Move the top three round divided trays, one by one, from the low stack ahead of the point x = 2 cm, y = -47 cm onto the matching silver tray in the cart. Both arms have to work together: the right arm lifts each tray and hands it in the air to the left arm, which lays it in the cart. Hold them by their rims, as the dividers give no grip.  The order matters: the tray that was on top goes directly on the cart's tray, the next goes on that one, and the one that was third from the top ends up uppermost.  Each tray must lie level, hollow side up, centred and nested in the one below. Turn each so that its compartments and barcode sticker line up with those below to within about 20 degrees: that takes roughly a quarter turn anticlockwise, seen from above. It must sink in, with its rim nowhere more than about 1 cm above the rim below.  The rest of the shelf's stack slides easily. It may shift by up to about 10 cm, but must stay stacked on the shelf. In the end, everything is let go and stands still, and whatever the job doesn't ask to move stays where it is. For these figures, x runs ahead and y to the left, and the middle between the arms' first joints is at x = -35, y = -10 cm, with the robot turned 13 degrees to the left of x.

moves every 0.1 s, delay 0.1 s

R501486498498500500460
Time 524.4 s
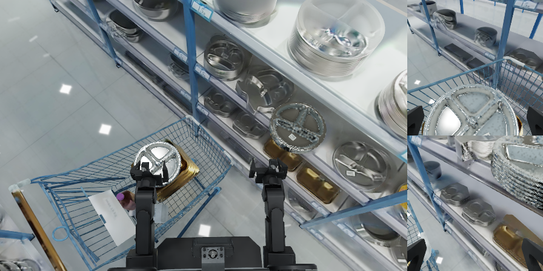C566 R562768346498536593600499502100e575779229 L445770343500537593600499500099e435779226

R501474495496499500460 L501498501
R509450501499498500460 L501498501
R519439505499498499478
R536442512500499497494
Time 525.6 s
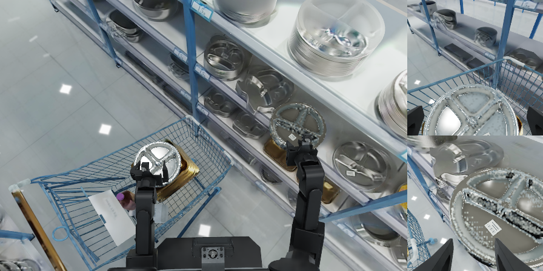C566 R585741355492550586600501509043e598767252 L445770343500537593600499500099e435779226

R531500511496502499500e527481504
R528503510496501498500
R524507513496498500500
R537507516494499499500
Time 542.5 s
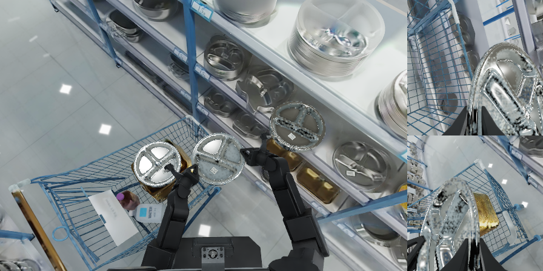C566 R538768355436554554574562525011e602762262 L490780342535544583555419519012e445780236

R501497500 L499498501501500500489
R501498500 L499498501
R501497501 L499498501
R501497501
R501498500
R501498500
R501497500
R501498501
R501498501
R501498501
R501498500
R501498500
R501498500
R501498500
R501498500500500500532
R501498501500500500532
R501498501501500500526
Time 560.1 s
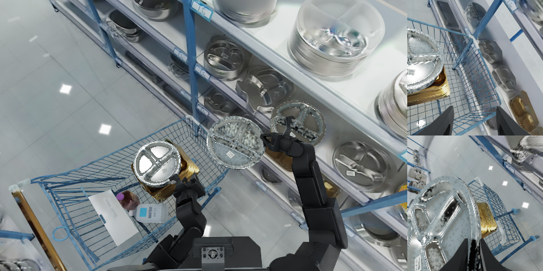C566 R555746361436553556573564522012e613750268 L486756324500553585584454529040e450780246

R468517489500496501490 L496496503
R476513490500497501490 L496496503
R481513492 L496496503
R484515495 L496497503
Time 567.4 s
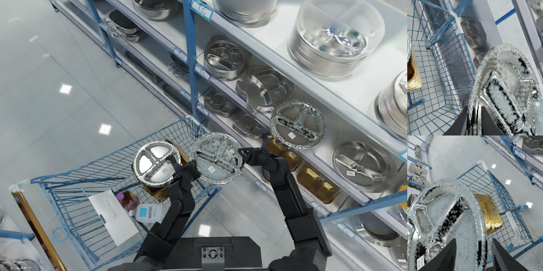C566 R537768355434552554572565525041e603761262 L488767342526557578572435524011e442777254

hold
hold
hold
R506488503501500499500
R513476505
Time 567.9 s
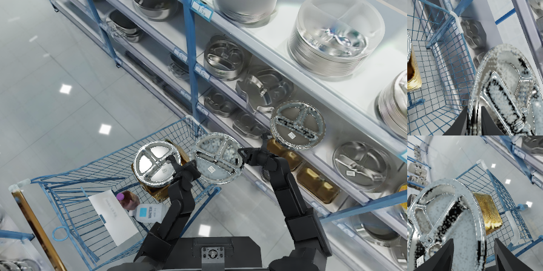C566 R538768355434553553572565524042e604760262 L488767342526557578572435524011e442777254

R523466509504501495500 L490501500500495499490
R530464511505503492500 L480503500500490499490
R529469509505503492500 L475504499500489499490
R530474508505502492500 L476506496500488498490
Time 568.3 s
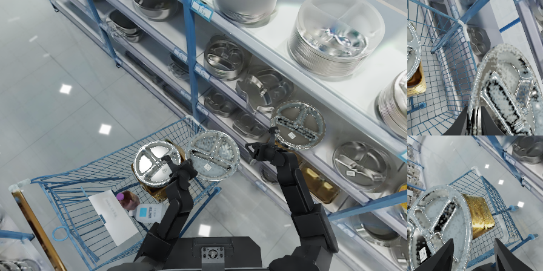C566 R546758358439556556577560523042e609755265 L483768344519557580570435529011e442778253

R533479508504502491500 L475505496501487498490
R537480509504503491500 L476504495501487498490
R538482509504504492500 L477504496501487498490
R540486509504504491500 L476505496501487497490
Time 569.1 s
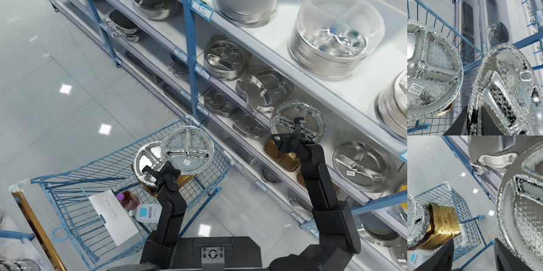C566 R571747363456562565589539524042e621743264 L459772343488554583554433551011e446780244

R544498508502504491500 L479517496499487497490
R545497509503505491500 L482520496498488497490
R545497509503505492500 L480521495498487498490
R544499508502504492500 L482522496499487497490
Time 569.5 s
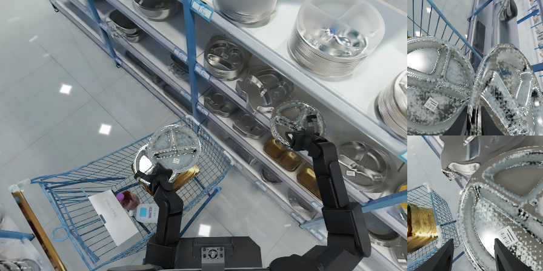C566 R588747366466564569594526522042e626737261 L447777342470552580541431560011e452780240

R545499509502505492500 L483524496498487497490e511501494
R545500508502505492500 L483526495498487497490e507500496
R544502508503504492500 L482523497499488499490
R542503507502504492500 L482523496498488498490
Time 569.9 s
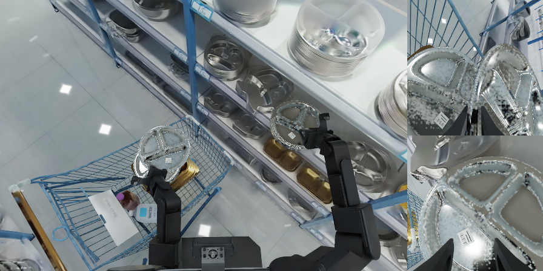C566 R601748369475565572597516520042e630733260 L439783341458552574529430566011e456781239

R538503506501505493500 L493524497498491497490e510500499
R529501505502503495500e502496499 L497519498499494498490e502500500
R523502503501502496500 L497509499
R521502503501503497500 L500504499
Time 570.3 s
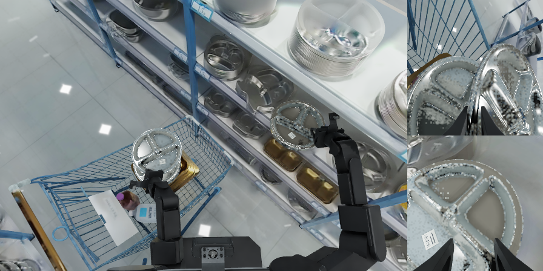C566 R613749372483564575598506517042e631731259 L435790340450554568519431569011e459781238

R518502503501502497500 L502503500
R517501502500502497500 L502502500e487500502
R515500502500502497500 L501502500e484500502
R513499502 L497497501
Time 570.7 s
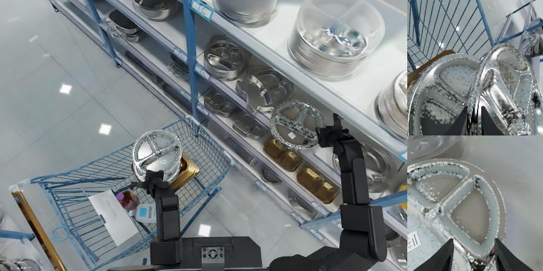C566 R618750373487564576599503515042e632730259 L437792340452556567518431570011e458781238

R511500502501501498500 L496498500
R512500501500502497500 L497498500
R511501501 L497498500e488500502
R507500501 L497498500e488500502
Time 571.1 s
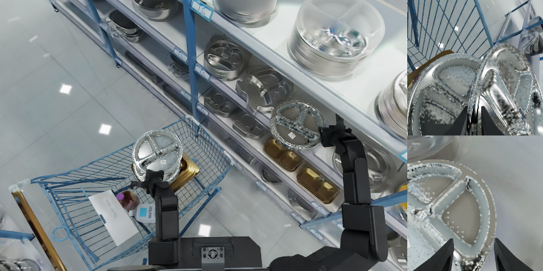C566 R621750373489563576599501514042e632729259 L436792339451556567518431570011e455781238

R506500500 L497495501
R504500500 L497495501
R504500500 L498495501
R503500500 L498495501
R503500500 L498495501
R503500500 L498495501
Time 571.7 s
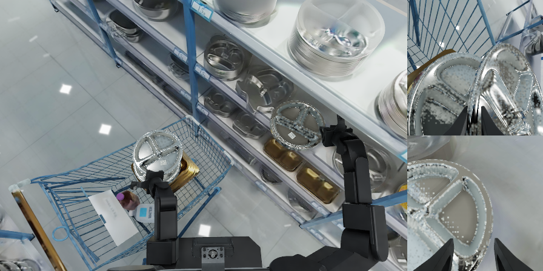C566 R622750373489564576599501513042e632729259 L436793339451556567518432571011e453781238

R503500500 L498495501
R503500500 L498496500
R503500500 L498497500
L498497500
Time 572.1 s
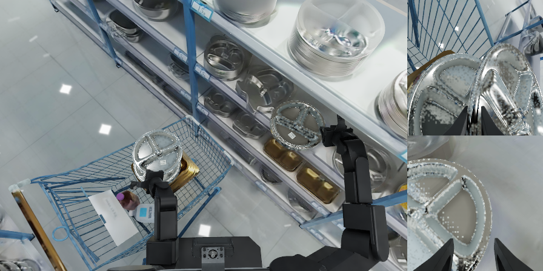C566 R622750373490564576599500513042e632729259 L436792340451556567518431570011e453781238

L499498500
L499498500
L499498500
L499498500
L499498500
L499498500
L499498500
L499498500
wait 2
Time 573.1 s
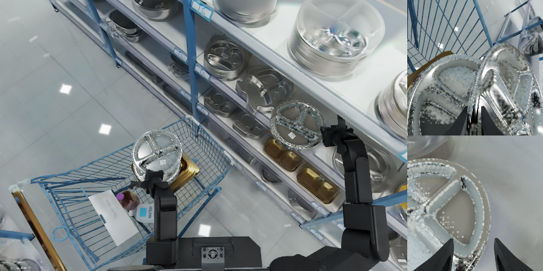C566 R622750373490564576599500513042e632728260 L436792340451555567519431570011e454781238

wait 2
R502503515501501500500 L503508490498493500490
R505505529501502500500 L506517479496487500490
R501506530500503503500 L516525478494489495490
R496518520499501503500 L519534485494491495490e527499495
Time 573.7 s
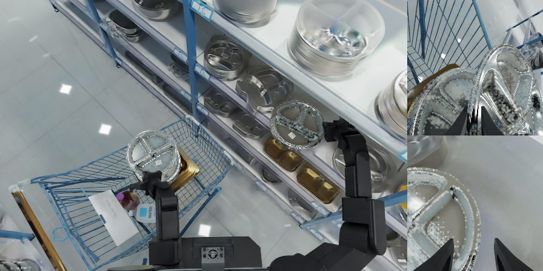C566 R625749380493563578599498511042e631728264 L434791336441553562513431571011e457781238

R497525511 L508537491494490497490e517498500
R498527508 L506538494493491497490
R496518507499501502500 L508531494494493497490
R494512505 L515525500496498495490e503499503
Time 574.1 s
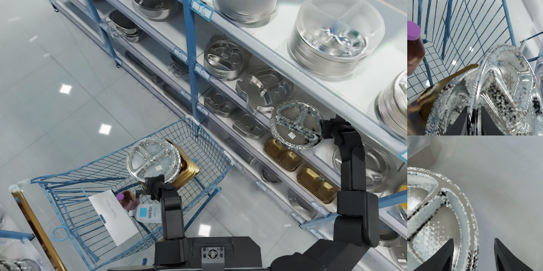C566 R626756384493563577599499510042e628729269 L434801332433555550503435576011e464780236

R494511503 L513520501498500496490e492501501
R494511502 L506516501
R493511501 L499515499
R492511501 L502518497497501498490
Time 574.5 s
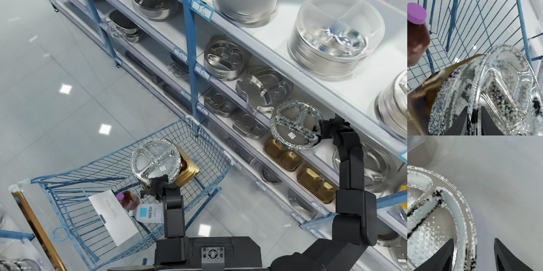C566 R626758385494563577600499509042e627730270 L437805333434557549500435576011e464780237

R492512501 L503518496497500498490e487501498
R492512500 L501515496e484501499
R492510500 L498508497498502501490
R492508500 L502505496
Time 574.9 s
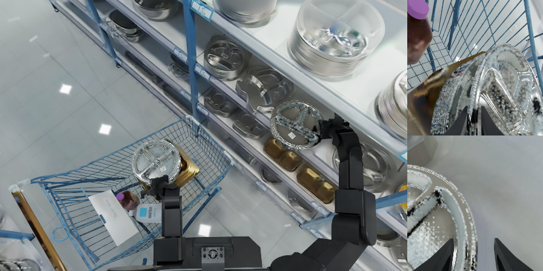C566 R626759386494563578600499509042e627730270 L437808333435558549499435576011e460781237

R493507500 L505506497
R493507500 L504505498
R493508500 L503505498
R493508500 L503505498
R493507500 L503505498
R492507500 L503505497
R492507500 L503505497
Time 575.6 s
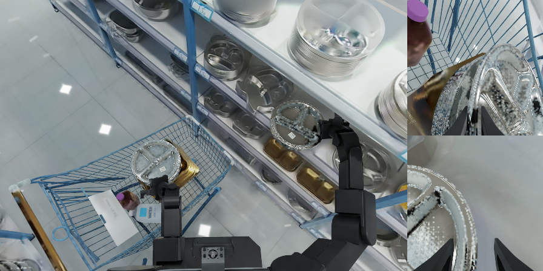C566 R626759386494562578600499509042e627730270 L437808333435558549500436577011e459781237

R492507500 L502504498
R492507500 L503504498
R492507500 L503504498
R494507500 L503504498
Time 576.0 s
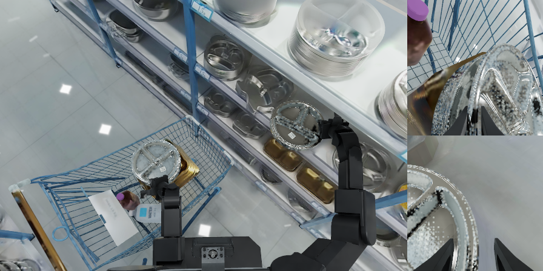C566 R625760386493562578600500509042e627730270 L437808333435558549500436577011e459781237

R497505499 L503504498
R499503499 L503504498
R499503499 L502504498
R499503499 L502503498
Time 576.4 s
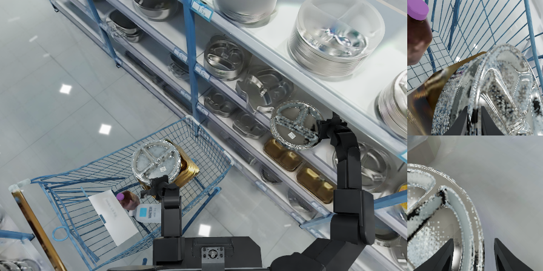C566 R624760386492563578600500510042e626731271 L437808333435559549500436577011e459781237

R499503499 L502503498
R499502499 L502502499
L502502499
L502502500
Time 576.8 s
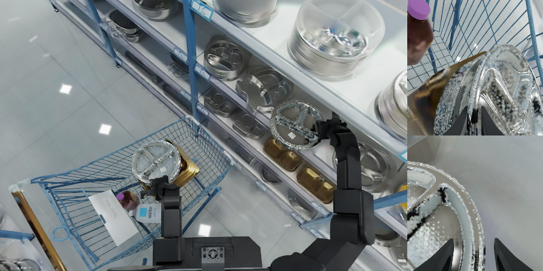C566 R624761386492563577600500510042e626731271 L437809333435559548500436577011e459781237

L502502500
hold
R500500500500500500460 L501501500499500500532
R500500500500500500460 L501501500499500500532
R500500500500500500474 L501500501500500500525
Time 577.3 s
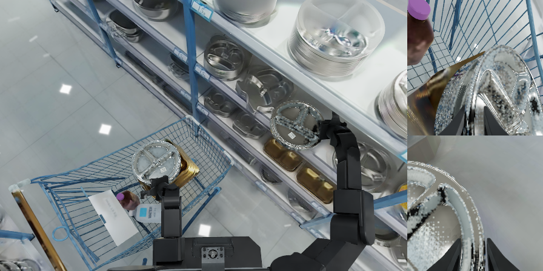C566 R624761386492563577599500510025e626731271 L437809333435559548500436577026e459781237

R500500500500500500479 L501499501500500500506
R500500500500500500479
R500500500500500500479
hold
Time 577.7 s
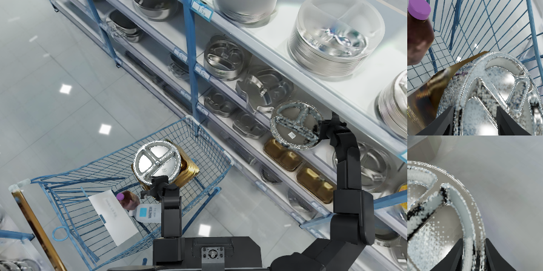C566 R624761386492563577599500510023e626731271 L437809333435559548500437577041e459781237

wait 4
R504497503 L501488496501500501500
R508495506 L502475492502501502500
R511488508500501504490 L504465493507505507500
R513480509499502507490 L506465492510508512500
R513467508500502514490 L509470490508510515500e471501482
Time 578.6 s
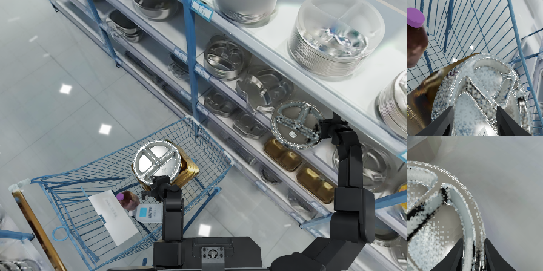C566 R625760387489564576599503512022e626730272 L440800331435553554507434574041e458781235

R512456508501502519490 L506470490507510516500e466500487
R511449507502502521482 L512467494505512516500
R509445506502503521485 L516465492503511517500
R503449503502503520487 L523465493501512515500
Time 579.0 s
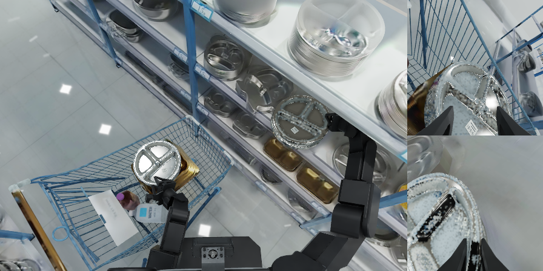C566 R627748387473563573595529510014e626726276 L445789328433534566533434567041e449781231

R496453502503502521489 L522464493499512515500
R483462497503500518489 L523464496498513511500
R472466494504500515489 L523464501498513509500
R471472492504498511490 L516466503501510507500
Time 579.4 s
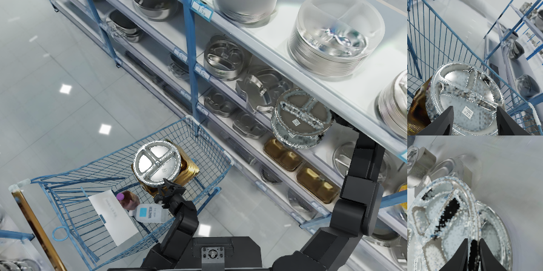C566 R624736386459555572584554506012e626726277 L455779324439529574555448565041e442780236

R468486490502496505490 L516472502499510504500
R467488490503496502490 L516476500496510504500
R463487488504495501490 L521476501496511502500
R462489488503495501490 L527489499492512500500
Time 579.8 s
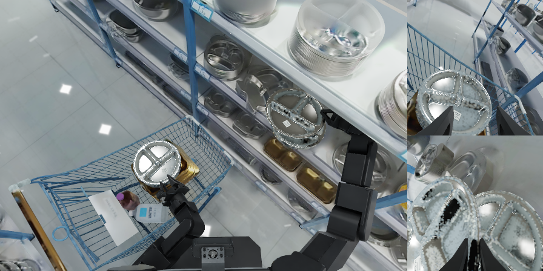C566 R612734382453553570580560508012e625731273 L459766324447526581567454558041e440779245

R462489488503495501490 L532496500491512499500e516502503
R461489488503495501490 L523490502493511501500e522504488
R476488492503496501490 L512496501495505499500
R476490492503496501490 L508499496495503496500
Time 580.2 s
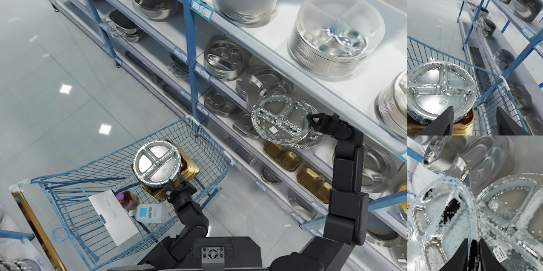C566 R598735377449553567579561511012e623736271 L470761325462533586577460550041e445779245

R473493490502497501490 L513494498494508497500e518503484
R462496487502495501490 L513485498496508496500e520503487
R474495492502497501490 L508492496497504494500
R475495493502497501490 L505491499499505496500
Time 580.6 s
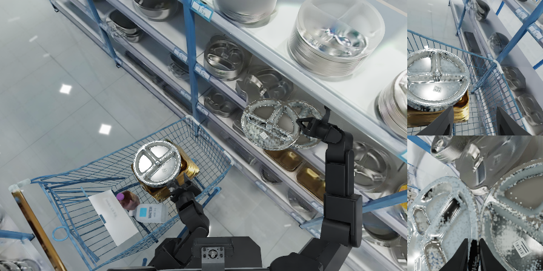C566 R588736373446553565577562514012e621740269 L476760325473543586581462544041e451780241

R472497491502497501490e499504498 L510491500497508496500
R462501487502495501490e496507498 L511488501497509495500
R473500490501495500490 L505489501499505496500
R474499492501496501490 L506488503500505495500e493497517
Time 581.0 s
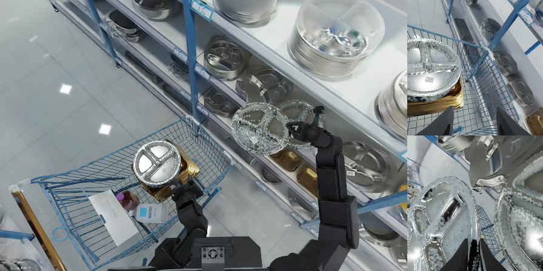C566 R577738369442553562576563517012e619743268 L480758324485549586584460537041e451780242

R472501491501497501490 L511491503498509494500e490497519
R462504488501495501490 L513487505500511496500
R473503491501496500490 L502492502501505498500
R476503492502496500490 L498495502
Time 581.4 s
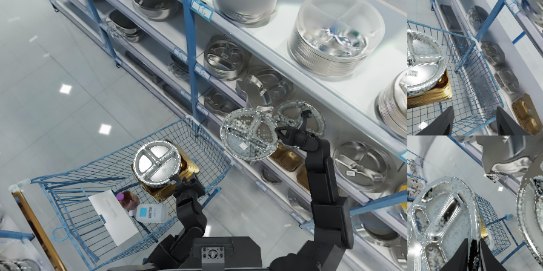C566 R567741365440553559575564518012e617746268 L485756325498553585584455530041e450780246

R475504492502497500490 L497497501
R466510489500495501490 L497496501
R474506492500496501490 L497496501
R479506493501497501490 L497496501
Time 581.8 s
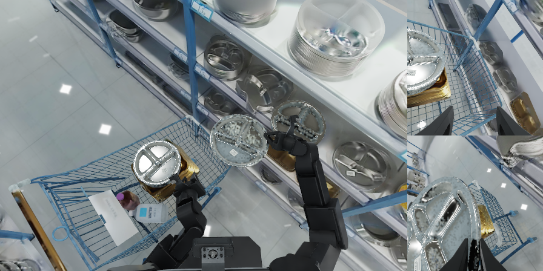C566 R556746362436554555573565522012e613750268 L486756325499553585584455529041e450779247

R478509493502497501490 L497496502
R469516489500496501490 L497496501
R477510492500497501490 L497496501
R482510494 L497497501e494498506
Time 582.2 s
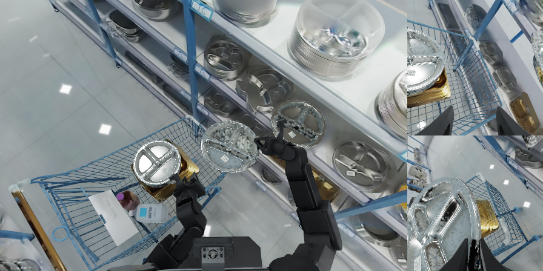C566 R548752359435554553572565523012e610753267 L486756325499553585584455529041e450779247

R485513496 L497497501e494498506
R479519492 L496496502
R480517492 L497497502
R488510496 L497497502
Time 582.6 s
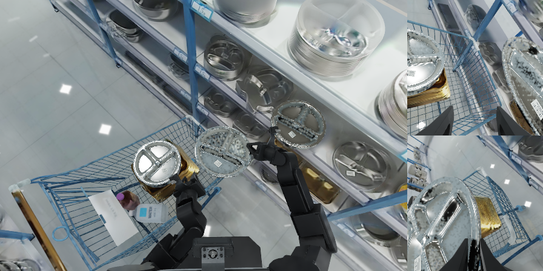C566 R541760356434553553572565523012e606757264 L486756325499552585584455528041e449779248

R495507500 L497497502
R496509500e493507497 L496497502
R496510500e493507497 L496497501
R496507500 L497498501
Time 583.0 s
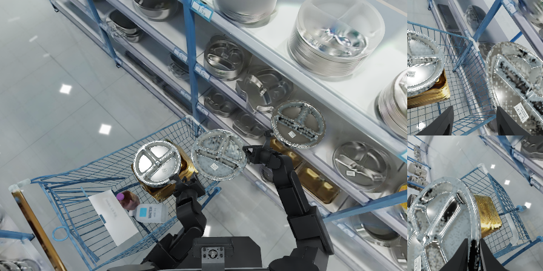C566 R539764355434553554572565525012e605759263 L485756325499552585584455528041e449779248

R500504502 L497498501
R500504502 L497498501
R499505501 L497498501
R498506500 L497498501
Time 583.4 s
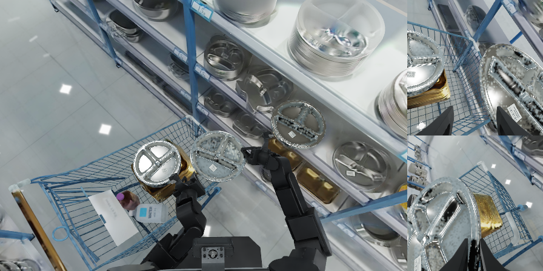C566 R538767355434552554572565524012e603761262 L485756325499552586585455528041e448779248

R499503501 L498498500
hold
R501498502
R500498502
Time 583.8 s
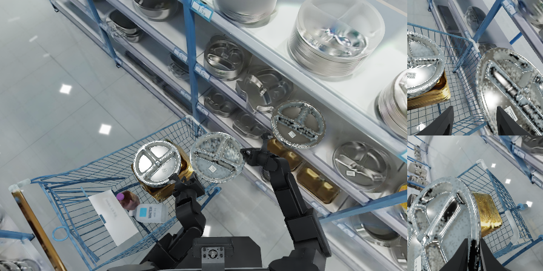C566 R538768355434553554572565524012e603761261 L485755325499551586585455528041e447779249

R500498502
R500498502
R500498502
R500497502
R500498501
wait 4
L500507514497503494500
L501513527495505488500
L491506528498500494500
L496512523496501494500
L503518520495503493500
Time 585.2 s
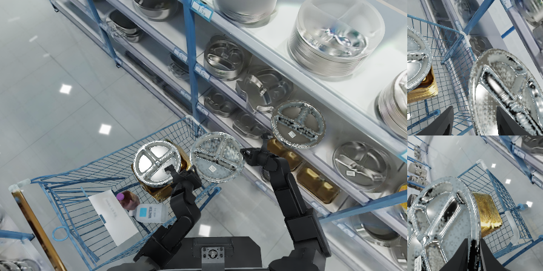C566 R538768355434553554572565524012e603761261 L486758333513554583579443524041e443777254

L497517521496500495500
L499513516496500495500
L502513511496500497500
L507512508497501496500
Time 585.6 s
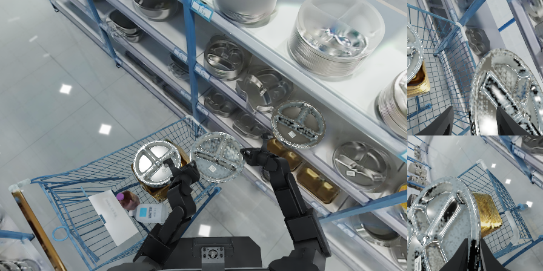C566 R538768355434553554572565524012e603761261 L485763339520556580575439525041e442777254

L507512507497501496500
L508512504497500496500
L509512503497500497500
L511512503496501496500e506501501
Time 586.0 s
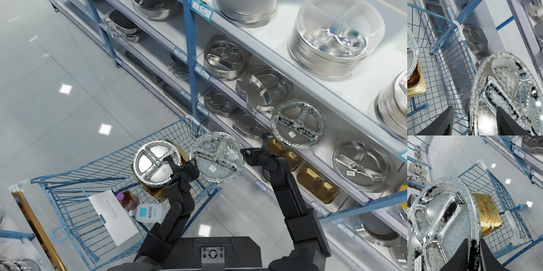C566 R538768355434553554572565524012e603761261 L486764342522556580573436524041e442777254

L509511502496501497500e503500501
L503506500
L501503498
L502501499
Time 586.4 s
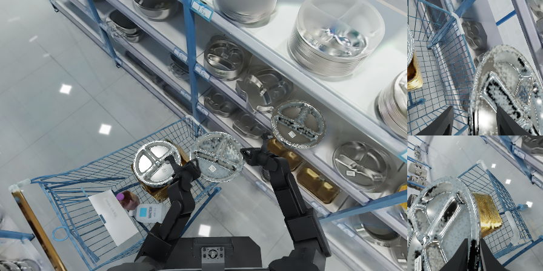C566 R538768355434552554572565524012e603761261 L488767342525558578571435525041e443777254

L502501500
L502501501
L502501501
L502501501
L502501501
L502501501
L502501500
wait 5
L502501500500500500460
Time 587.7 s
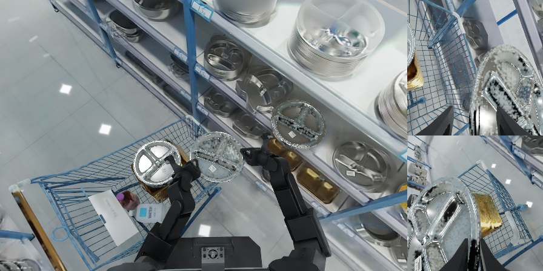C566 R538768355434552554572565524012e603761261 L487767342525558578571435525041e443777254

L501501500500500500460
L502501499499500500474
L501502499499500500488
L502501500500500500488
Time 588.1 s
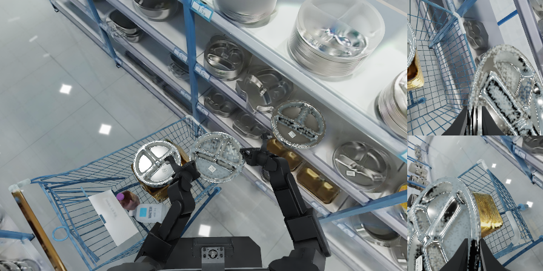C566 R537768355434552554572565525012e603761262 L487767342524558578572435526012e443777254

L502501500500500500489
L502501500
L503501500
L503501500
L502501500
L502501500
L502501500
L502501500
L502501500
L502501500
L502501500
L502501500
L502501500
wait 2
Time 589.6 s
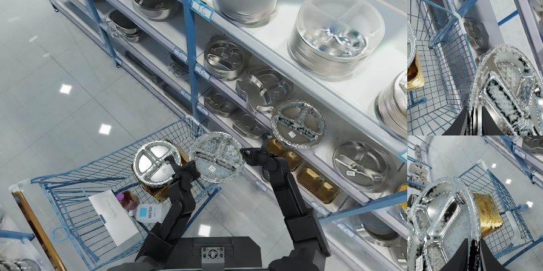C566 R537768355434552554572565524012e603761262 L487767342524558578571435526012e443777254

hold
R500500500500499500532
R500500499500499500532
R501500500500500500525
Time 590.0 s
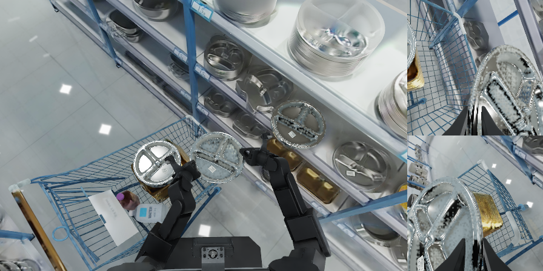C566 R537768355434552554572565525027e603761262 L488767342524558578572435526012e443777254

R501503499499500500506 L499498500
R501503499 L499498500
R501503499 L499498499
R501503499
R508494499
R516485499
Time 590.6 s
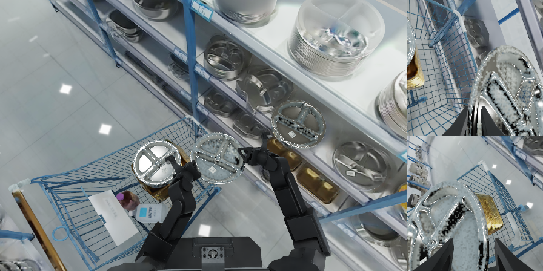C566 R537767355433552553571566525042e604761261 L488768342524559577572436526012e444777253

R523478492 L487501500501494499490
R523474482 L474502500501489499490
R515482479 L475503498500490499490
R511494472 L472503498501488499490
